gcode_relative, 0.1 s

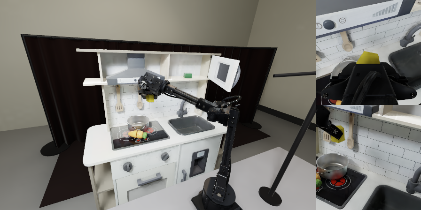R 360 115 199, 67 -35 -65, -44 -90 3, 39. Camera -197 337 396, 84 -40 -37, -42 -91 3

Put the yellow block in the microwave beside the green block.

G91 G1 X-3.6 Y-18.3 Z15.2 A-0.5 B-1.1 C1.5 S28.8
